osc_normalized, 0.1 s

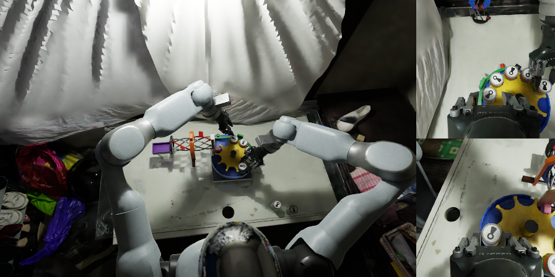R 405 -136 176, -13 49 -86, 97 25 0, 40. L 553 -101 263, 0 -48 -88, -100 1 0, 45. Camera 14 46 1230, 46 -3 -89, -8 -100 0

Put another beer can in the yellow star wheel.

[0.001, -0.002, -0.018, 0.000, 0.000, 0.000, 1.00, 0.000, 0.000, 0.000, 0.000, 0.000, 0.000, 0.12]
